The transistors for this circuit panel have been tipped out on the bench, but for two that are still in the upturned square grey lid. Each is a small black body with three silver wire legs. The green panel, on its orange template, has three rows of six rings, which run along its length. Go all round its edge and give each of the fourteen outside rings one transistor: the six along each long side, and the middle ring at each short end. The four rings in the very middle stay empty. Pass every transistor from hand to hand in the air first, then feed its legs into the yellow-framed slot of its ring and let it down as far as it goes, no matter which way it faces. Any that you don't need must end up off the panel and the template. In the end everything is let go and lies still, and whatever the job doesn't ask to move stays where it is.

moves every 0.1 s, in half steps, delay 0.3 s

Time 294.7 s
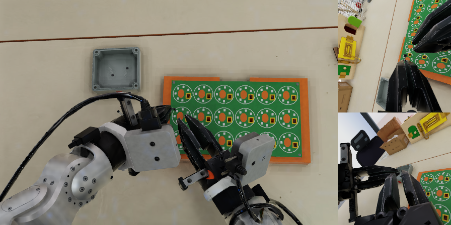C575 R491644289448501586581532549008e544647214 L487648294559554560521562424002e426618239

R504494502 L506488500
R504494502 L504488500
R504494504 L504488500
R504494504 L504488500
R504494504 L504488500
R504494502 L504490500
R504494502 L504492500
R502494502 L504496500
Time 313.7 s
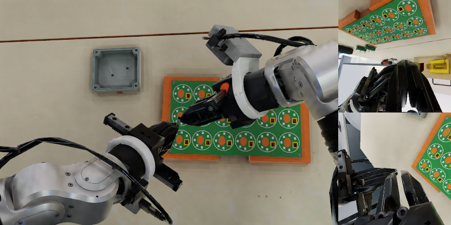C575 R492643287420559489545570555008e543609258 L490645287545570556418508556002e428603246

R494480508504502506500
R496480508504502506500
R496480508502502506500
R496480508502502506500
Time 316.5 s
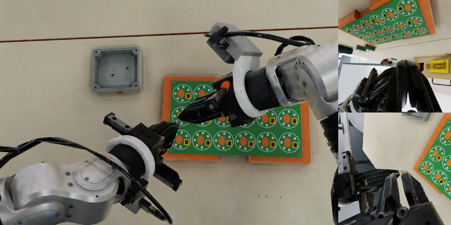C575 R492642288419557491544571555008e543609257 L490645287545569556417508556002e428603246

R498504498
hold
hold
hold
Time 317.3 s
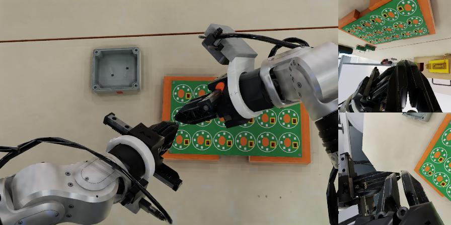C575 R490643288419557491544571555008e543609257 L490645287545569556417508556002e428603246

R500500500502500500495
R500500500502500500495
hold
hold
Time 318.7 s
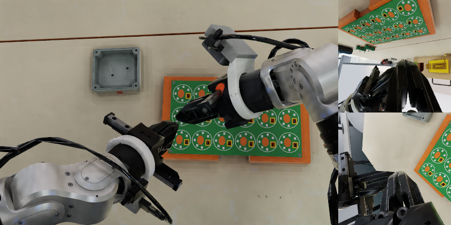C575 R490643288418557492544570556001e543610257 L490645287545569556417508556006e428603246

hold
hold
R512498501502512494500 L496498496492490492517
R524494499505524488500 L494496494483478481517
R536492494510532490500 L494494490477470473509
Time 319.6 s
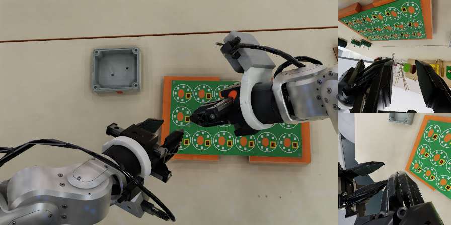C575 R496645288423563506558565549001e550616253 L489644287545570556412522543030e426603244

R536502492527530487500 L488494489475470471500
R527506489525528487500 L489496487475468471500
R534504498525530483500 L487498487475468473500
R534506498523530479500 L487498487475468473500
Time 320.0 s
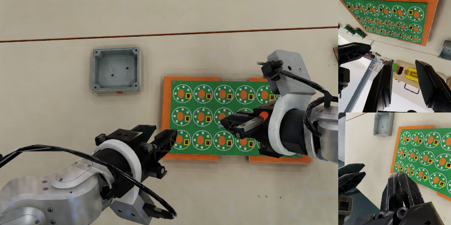C575 R506647287432567531572553544001e559624243 L486643285545570555411541521030e424604241

R536508498521530477500 L485498487475470473500
R536512496519530475500 L485500487475470471500
R538516498517530471500 L485500487475468471500
R538520498513530471500 L485500487475468473500
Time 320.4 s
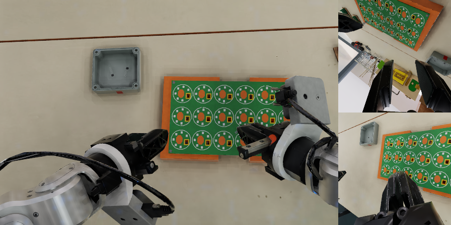C575 R512650285450569552586537534001e563629233 L482643284546571554419558494030e421603237

R534524494509530470500 L483500487475468473500
R534530494503532470500 L481502487475470473500
R534532494501534470500 L481504487475470473500
R528532493497532474500 L483504487475470473500
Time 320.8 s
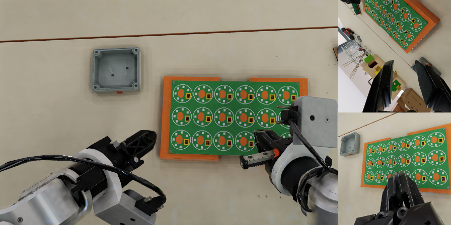C575 R519653285473571565596519519001e562633229 L479643282547571553433567470030e419602233

R522532493495528480500 L483504487473468473500
R514530495497518486500 L481504487473468473500
R512528497498512490500 L481504487473468473500
R508520496498506494500 L483506487473468473500
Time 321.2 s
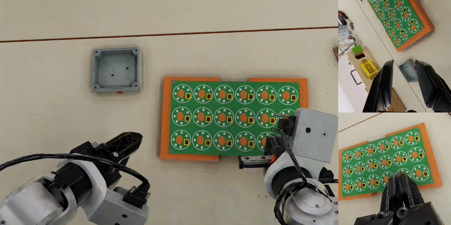C575 R523658284496574568600505501001e559636228 L475643280547571552452571448030e418600229

R504512496 L483506487473468473500
R502508496 L483506487473468473500
R500506496 L482508489473468473500
R500506496 L482508489473468473500
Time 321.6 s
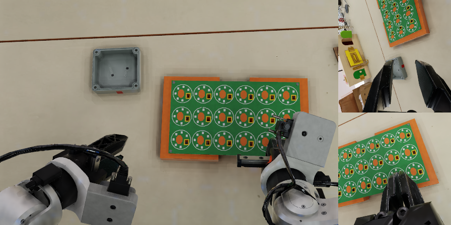C575 R525661284502574567600501496001e558637228 L471643279548571552475567430030e417597225

R500506496 L482508489473468473500
R500506496 L482506489473468475500
R500506496 L484506491473468473500
R500504498 L484508491473466473500
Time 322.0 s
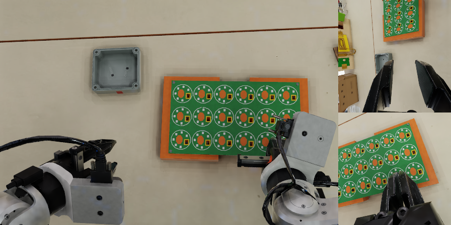C575 R525661284502574567600501496001e558637228 L468644277549571551500558419030e417594223

L484508491471466473500
L486508491471466475500
L484510491471466475500
L486510491471466475500
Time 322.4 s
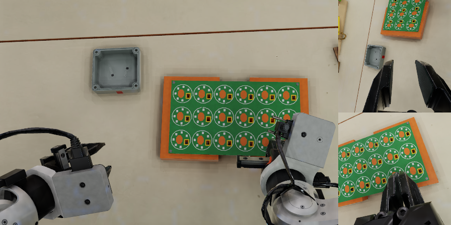C575 R525662284502574567600501496001e558638228 L465644276550570550524544414030e417592221

L486510493471466475500
L490510492469466475500
L488508493469464475500
L490508494473468479500
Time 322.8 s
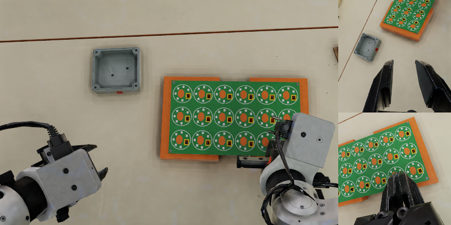C575 R525662284502574567600501496001e558638228 L464645275552570549546525415030e418591220

L492508496477472481500
L494506496483480487500
L494506496486484489500
L496506496492492496500
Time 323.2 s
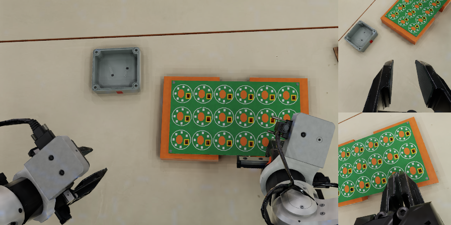C575 R525662284502574567600501496001e558638228 L463645275552571548563506423030e418591219

L496506498494494498500
L494506498
L496506498
L496506498
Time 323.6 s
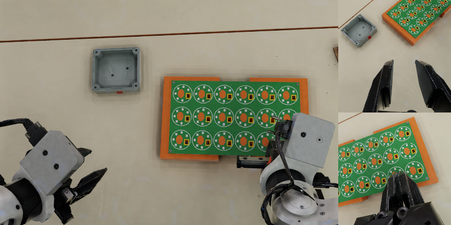C575 R525662284502574567600501496001e558638228 L463645274552571548568500426030e418591219

L496506498
L498506498
L498506496
L498506496
L496506496
L496506496
L498504496
L498506496
R502506500 L498506496
R502510500 L496506498
R502510502 L496506496
R500508502 L498506496
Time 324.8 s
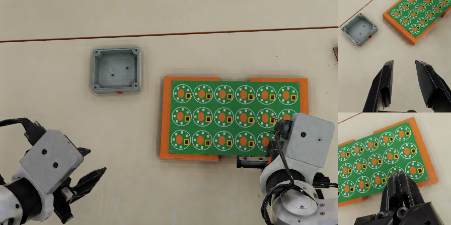C575 R525662284503574567600500495001e558638227 L462645275552571548568499427030e418591219

R498504502 L496506496
L498506496
L498506496
L498506496
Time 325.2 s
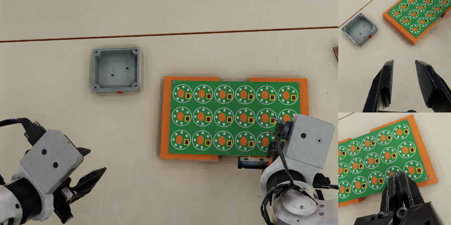C575 R525664284503574567600500495001e558638227 L462645275552571548568499427030e418591219

L498506496
L498506496
L498504496
hold
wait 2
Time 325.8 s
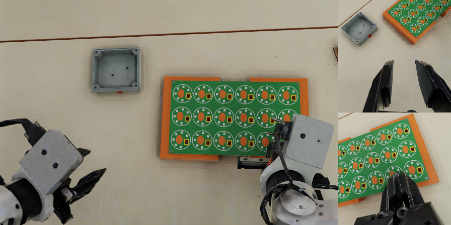C575 R525664284503575567600500495001e558638227 L462645274552571547568499427030e418591219

R500500500
R500502500
R500504500
R500506500
R500508498
R500508498
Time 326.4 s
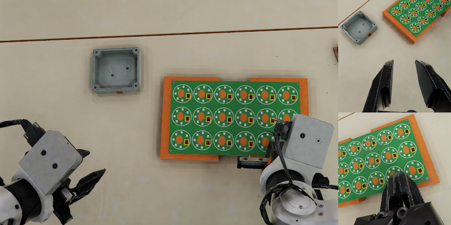C575 R525664284502574567600501496001e557638227 L462646274551572547569498427030e418591219

R502506498
R502506496
R502506496
R502506496
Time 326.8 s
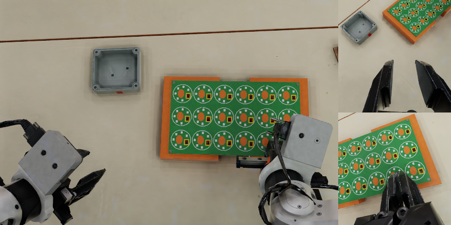C575 R525664284502574567600501496001e557638227 L462646274551572547569498427030e418591219

R502506496
R502506496
R502506496
R502506496
R502506496
R502506496
R502506496
R502506496
R502506496
R502496496
R502486496
R500482496
R500476498
R500482500
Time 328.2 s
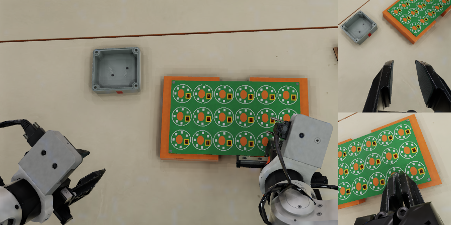C575 R525664284503574567600501495001e557638227 L462646274551572547569498427030e418591219

R500490500
R498496502
R500498502
hold
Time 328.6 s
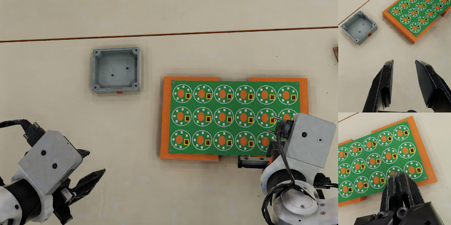C575 R525662284503575566600501495001e558638227 L462646274551572547569498427030e418591219

hold
hold
hold
R500502500
R500508500
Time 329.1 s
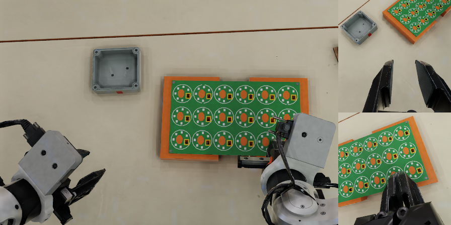C575 R525662284502575567600501495001e558638227 L462646274551572547569498427030e418591219

R500510500
R498510500
R498506500
hold
hold
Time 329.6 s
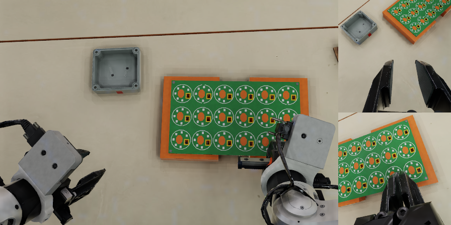C575 R525663284503574567600500496001e558638227 L462646274551572547569498427030e418591219

hold
R498502500
R498504500
R498506500
R500508500
R500506500
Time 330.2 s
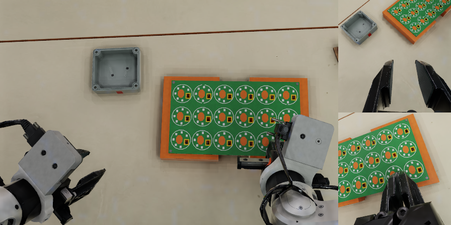C575 R525664284503574567600500496001e557638226 L462646274551572547569498427030e418591219

R500506500
hold
hold
hold
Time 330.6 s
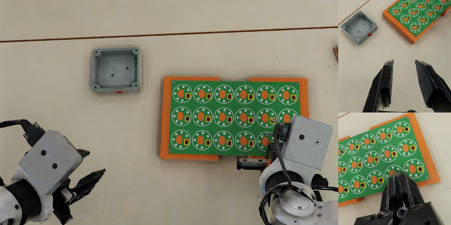C575 R525665284503574567600500496001e557638226 L462646274551572547569498427030e418591219

hold
R500504500
R500508500
R500510500
R500508500
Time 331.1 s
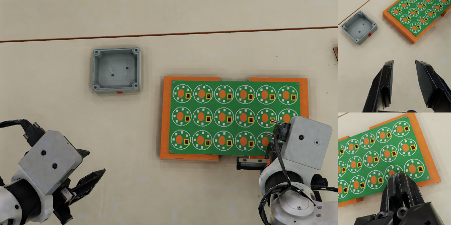C575 R525665284503574567600501496001e557639226 L462646274551572547569498427030e418591219

R500506500
hold
R500502502500500500508
R500500502500500500508
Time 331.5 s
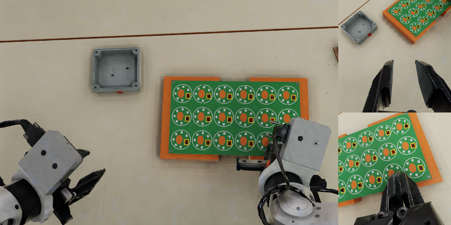C575 R525667284503574567600500496001e557639225 L462646274551572547569498427030e418591219

R500500500500500500506
hold
hold
hold
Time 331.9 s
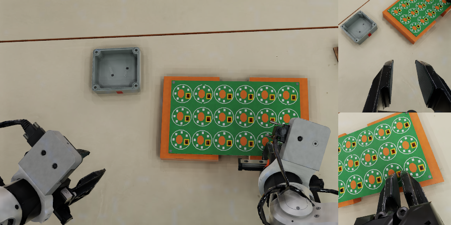C575 R525667284502574567600501496007e557639225 L462646274551572547569498427030e418591219

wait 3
R500476498504486498500
R498452494508474496500
R493442488510462498500
R489444483512456501500
R491452480512456499522
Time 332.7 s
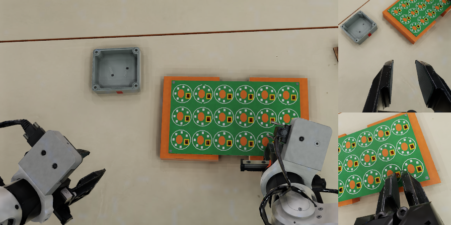C575 R526664283501573568600498501008e560637225 L462646274551572547569498427030e418591219

R491458476512456499522
R489462473514456497511
R493466476516458495500
R495468478516458495500
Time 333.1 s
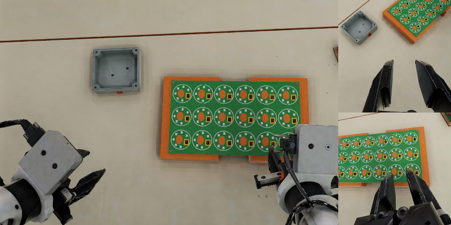C575 R525656279482569571596497528028e567630222 L462646274551572547569498427030e418591219

R499472480516458493500
R501476486518462491500
R498478492520466493500
R498482498516474495500
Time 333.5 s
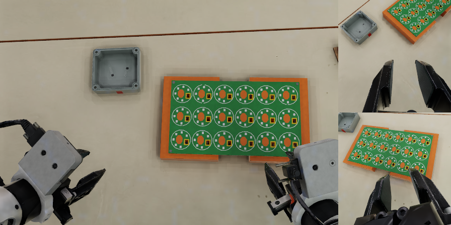C575 R524652274467565569587492549029e572625217 L462646274551572547569498427030e418591219

R500484500518478495500
R500488500518478497500
R502490502518482497500
R504488508516486497500
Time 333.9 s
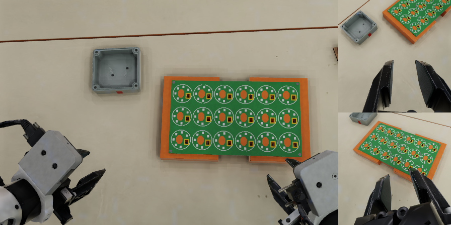C575 R523650271456561566575485564029e575620212 L462646274551572547569498427030e418591219

R506492508510492498500
R506496506
R506498504
R506500504e504488502
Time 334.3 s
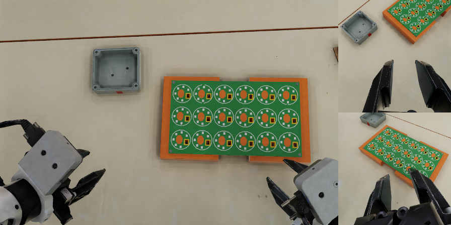C575 R523649271449555566567478571029e575618208 L462646274551572547569498427030e418591219

R506500502e504488502
R506502502
hold
R504502502
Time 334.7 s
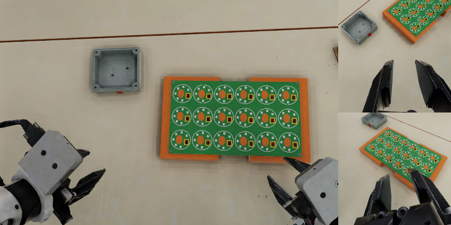C575 R523649271449555566566476571029e576617208 L462646274551572547569498427030e418591219

R504500500
R504500500
R504500502
R504500502
R504500502
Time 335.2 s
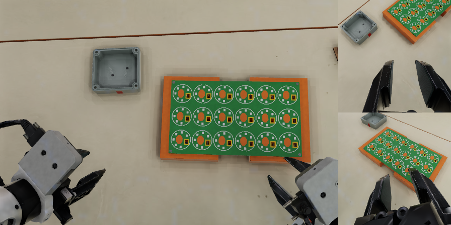C575 R523649271448555566567477571029e576617208 L462646274551572547569498427030e418591219

R504500502500502498540
R504500502500502500540
R504500500500502500535
R504500500500502500517
R502498502500502500506
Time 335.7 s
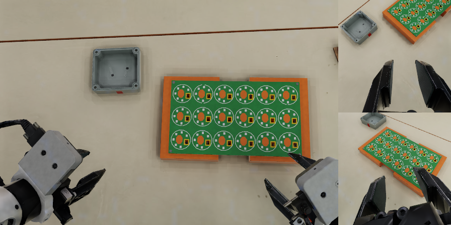C575 R523649271449554566567476571052e576617208 L462646274551572547569498427030e418591219

R502496502
hold
hold
hold
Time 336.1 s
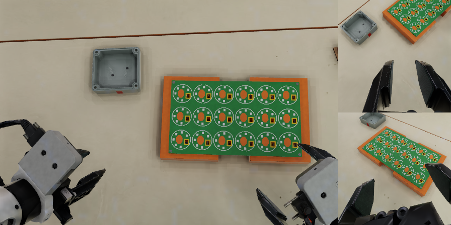C575 R524649271449554567567476570078e576617208 L462646274551572547569498427030e418591219

hold
hold
hold
hold
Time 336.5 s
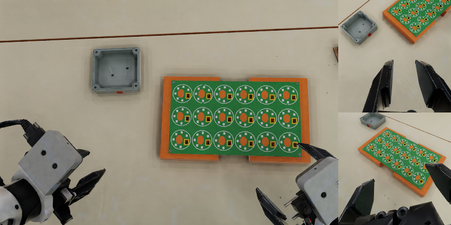C575 R524649271449554567567477570078e576616208 L462646274551572547569498427030e418591219

hold
hold
hold
hold
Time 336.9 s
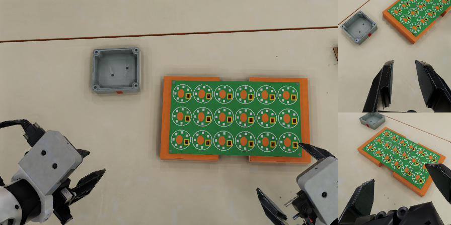C575 R524649271449554567567477570078e576616208 L462646274551572547569498427030e418591219

hold
hold
hold
hold
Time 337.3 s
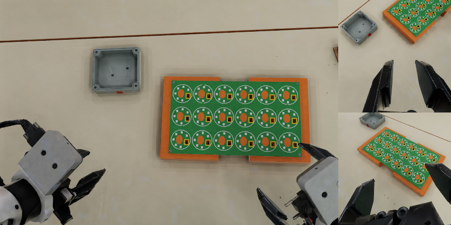C575 R524649271449555567567477570078e576616208 L462646274551572547569498427030e418591219

hold
hold
hold
hold
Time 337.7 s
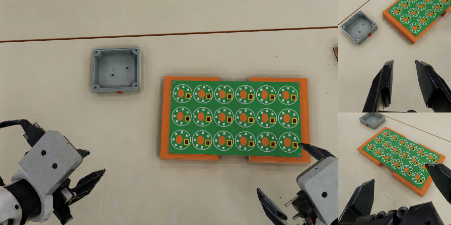C575 R524649271449555567567476570078e576616208 L462646274551572547569498427030e418591219

done
